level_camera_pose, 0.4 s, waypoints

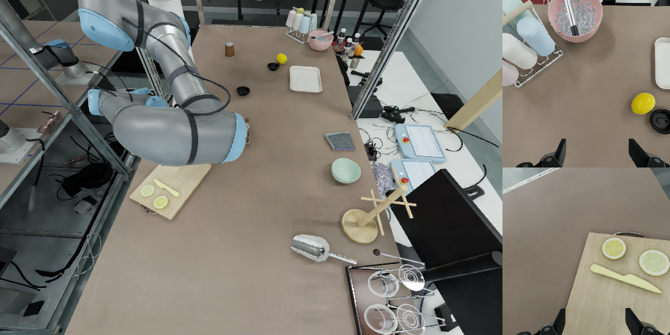R -345 781 560, 19 90 -39, -95 27 17, 84. L 202 644 1836, 15 99 1, -3 1 -100, 87. Camera 914, 1 82 57, 100 -1 0
R414695390519590461405527517084 L550661709515599501497501400087

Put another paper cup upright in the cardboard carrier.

R402711361478593470421501562084
